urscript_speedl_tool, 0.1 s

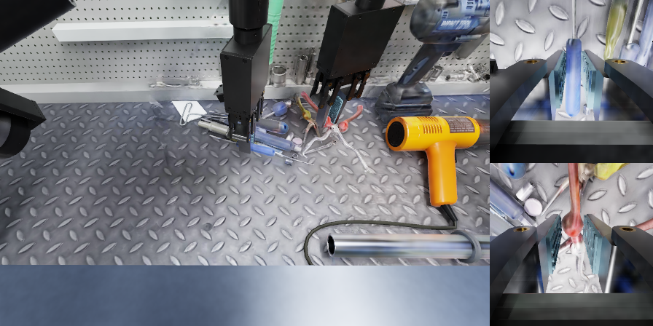R 169 343 356, 1 100 -2, 94 0 35, 21. L 1 356 300, -1 100 -1, 33 1 94, 14. Base. Head 0 55. Camera 422, -1 82 57, 100 1 0

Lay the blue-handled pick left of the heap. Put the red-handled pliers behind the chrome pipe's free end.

speedl(in_tool([-0.047, -0.002, 0.010, -0.02, -0.08, 0.57]), a=5) # right
rq_move(255) # right
speedl(in_tool([0.034, -0.046, 0.004, 0.00, 0.00, 0.34]), a=5) # left
rq_move(255) # left
set_base([0.000, 0.000, 0.00])
set_head([0.00, 0.00])
